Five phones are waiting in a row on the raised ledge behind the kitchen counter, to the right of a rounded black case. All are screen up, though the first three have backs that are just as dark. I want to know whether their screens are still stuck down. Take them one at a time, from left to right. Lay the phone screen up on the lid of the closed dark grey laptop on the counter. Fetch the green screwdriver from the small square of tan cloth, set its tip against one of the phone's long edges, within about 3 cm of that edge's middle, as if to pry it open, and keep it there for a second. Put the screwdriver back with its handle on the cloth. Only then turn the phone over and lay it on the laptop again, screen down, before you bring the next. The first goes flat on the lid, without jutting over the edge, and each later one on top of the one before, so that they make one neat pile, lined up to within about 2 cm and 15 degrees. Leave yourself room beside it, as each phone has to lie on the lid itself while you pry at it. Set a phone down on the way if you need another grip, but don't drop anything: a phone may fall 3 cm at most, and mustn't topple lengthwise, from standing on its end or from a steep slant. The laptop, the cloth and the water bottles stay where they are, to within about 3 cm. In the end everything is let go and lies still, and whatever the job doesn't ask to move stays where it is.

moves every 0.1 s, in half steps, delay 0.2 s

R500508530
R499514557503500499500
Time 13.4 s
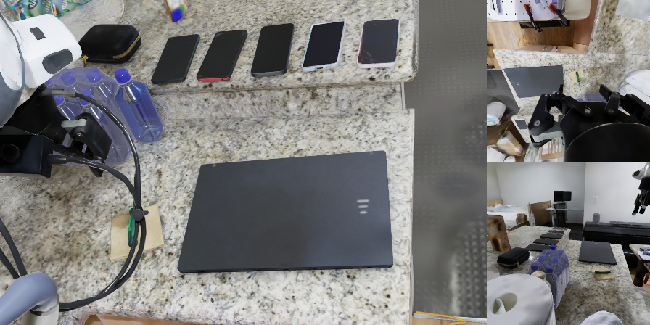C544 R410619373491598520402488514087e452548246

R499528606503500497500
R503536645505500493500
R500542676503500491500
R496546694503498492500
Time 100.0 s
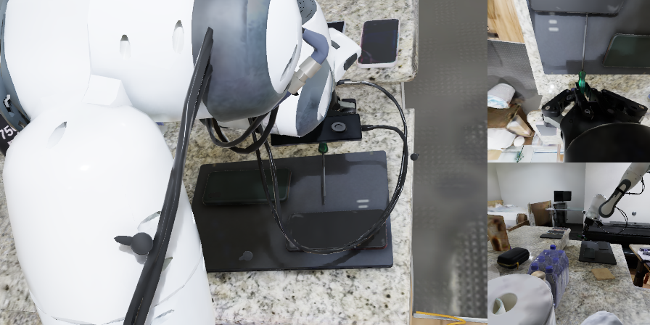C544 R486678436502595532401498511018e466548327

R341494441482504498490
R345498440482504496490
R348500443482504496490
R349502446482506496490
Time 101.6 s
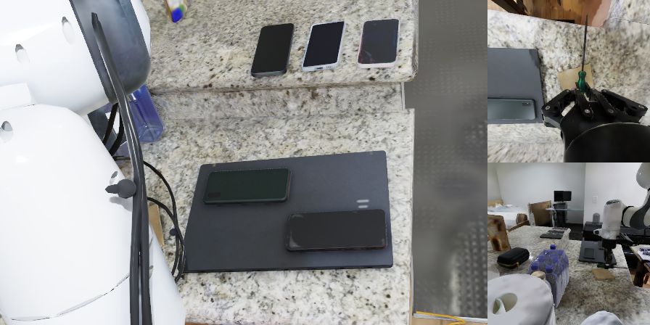C544 R394692408498600498401498510018e441550330

R501522528504504495490
R500506525506504496490
R498500525506504496490
R498500523506504496490
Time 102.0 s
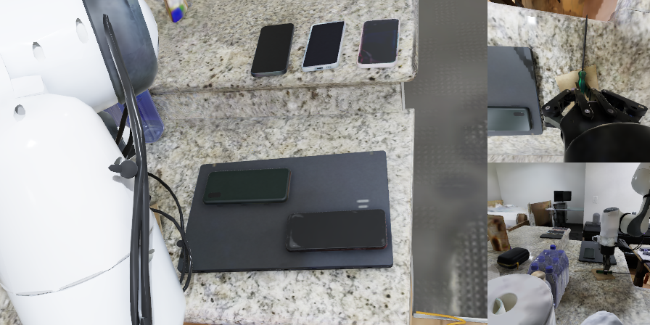C544 R394697409498600497401498510018e440554335

R499502521506504496490
R499504516504502495490
R499504510
R498506506
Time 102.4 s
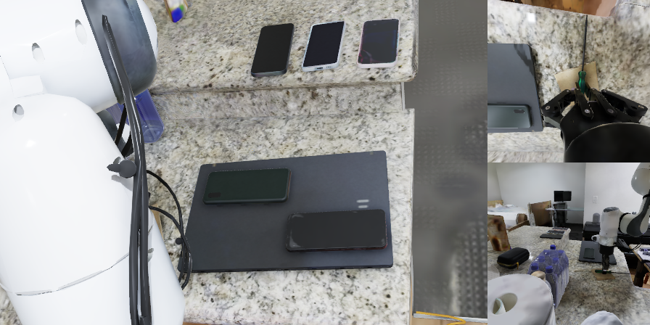C544 R394697411499600499401499511018e439554335

R501504503
hold
hold
hold
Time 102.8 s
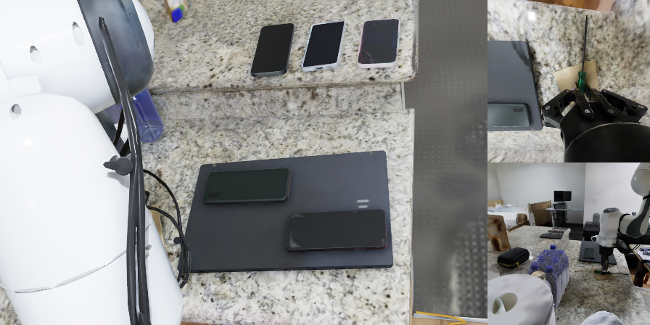C544 R394697412500600500401500512018e439555336

hold
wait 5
R501498498500500500521
R501498498500500500521
R501498498500500500521
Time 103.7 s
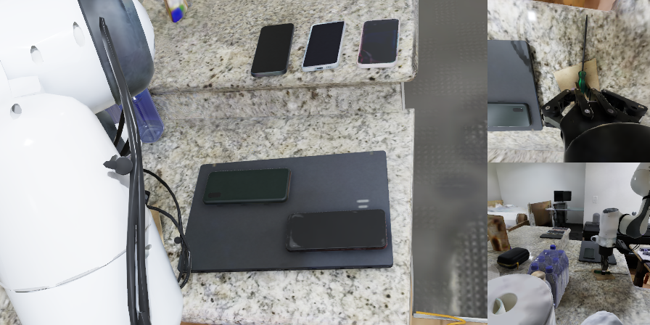C544 R394697412500600500401500512018e439555336

R501498498500500500513
hold
hold
hold
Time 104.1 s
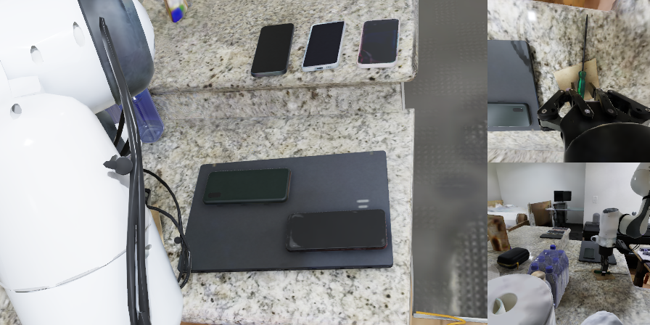C544 R394697412500600500401500512039e439555336

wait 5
R501470498500500500540
R501442498500500500540
R534412488493512508540
R566392481486524516536
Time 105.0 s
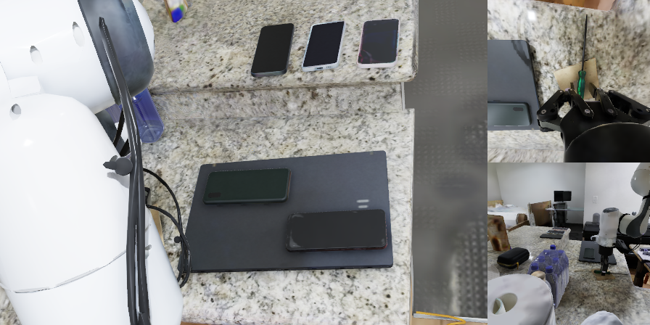C544 R394696412500600500401500512047e439554335

R617414468478538528527
R654444460472548537518
R671474451469556542509
R672492450468558544500
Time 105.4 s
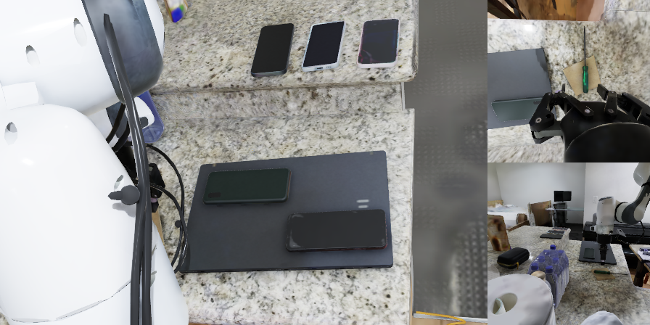C544 R407682411490599492404492529087e446548327

R664498453468560544500
R658498459470560545500
R654496464470562545500
R653496468472562545500
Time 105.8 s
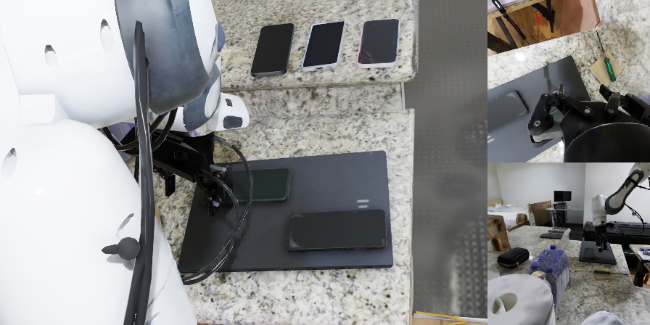C544 R435682404466592483421482559088e457545323

R653500475472562545500
R654506483471562547500
R656514490471564547500
R659520498471564547500
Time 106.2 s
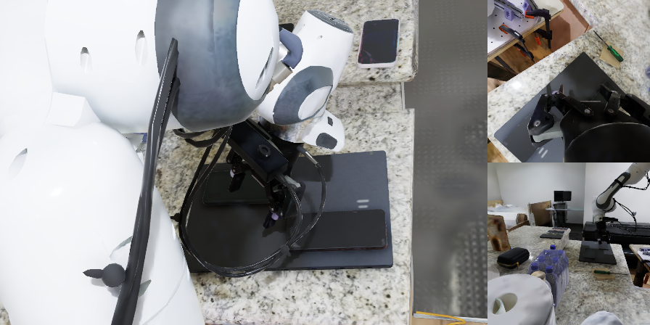C544 R460680396443580484448480583088e467547323

R665526500471564547500
R666528503469564546500
R659528506470560545500
R647528509471556541500
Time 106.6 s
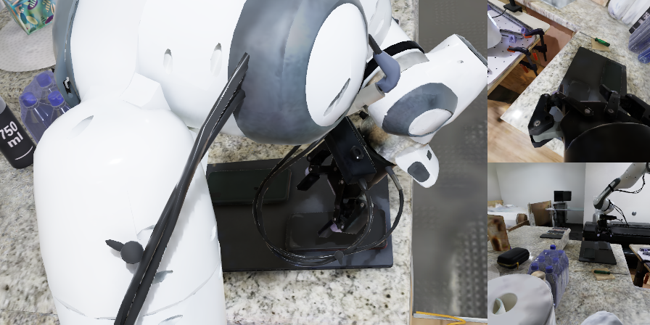C544 R485680390423564495481485597088e482553327

R617526515476544532500
R591524519481534525500
R553520525486520516500
R526516528492512510500
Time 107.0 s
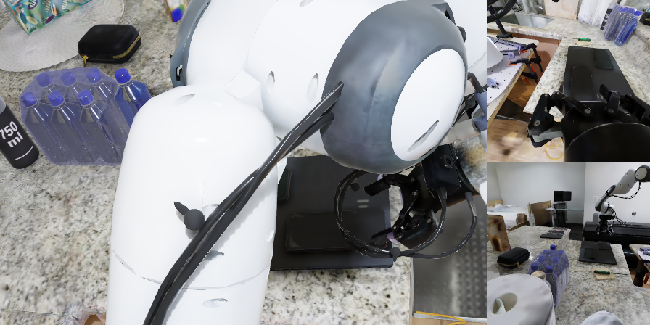C544 R503682387414551507505495600088e494562330

R511512529495506507500
R506510525496506505500
R507508523497506503500
R505510521497506503500
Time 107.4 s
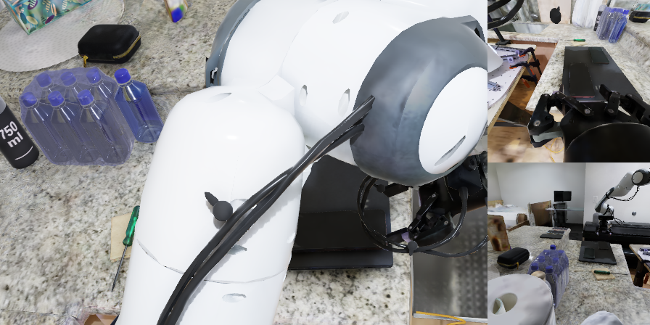C544 R507683388413548509510499599088e499566331

R505510517
R505510510
R503508503
R504504499
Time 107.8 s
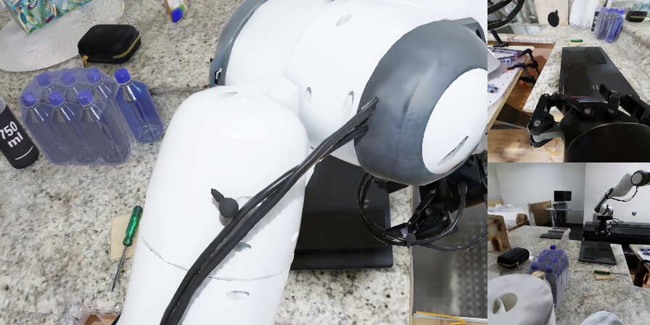C544 R507683390412547511512500599087e499567332

R503498499
R501496498
R500496500
R498496499
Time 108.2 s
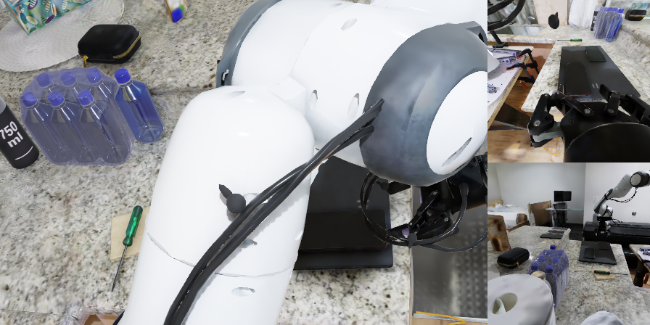C544 R508685391412546511513501599087e500569333

R496496499
R499496497
R499496497
R499496497
R499496497
R487520500501498498500
R478542501
R470554502
R465564505503498499500
R473554503
R484540503
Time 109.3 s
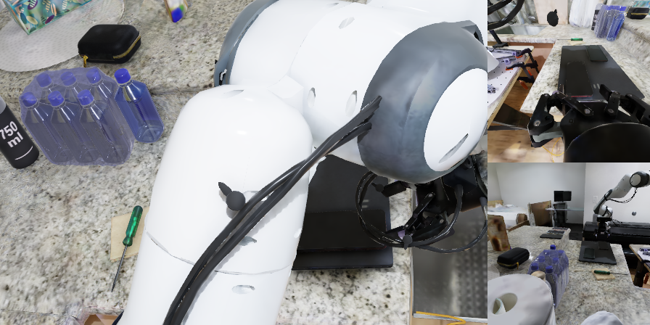C544 R506687391412546510512502599087e499569334

R495528502
R499520504
R499514504
R497510501
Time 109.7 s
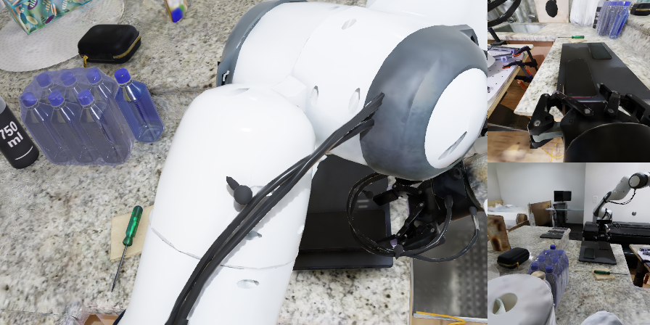C544 R503692391412547509511501599087e499571336

R500504500
hold
hold
hold
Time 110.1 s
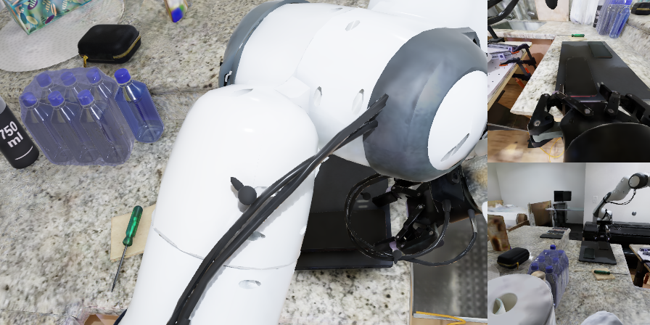C544 R503693391412547510511500599087e500571336

hold
hold
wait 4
R500500500498498499460
R500500500498498499460
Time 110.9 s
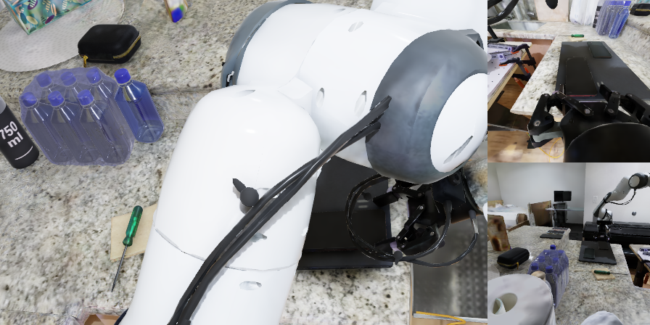C544 R503693391412547510512500599087e500572335

R500500500498498499460
R500500500498498499460
R500500500498498499460
R500500500498498499460
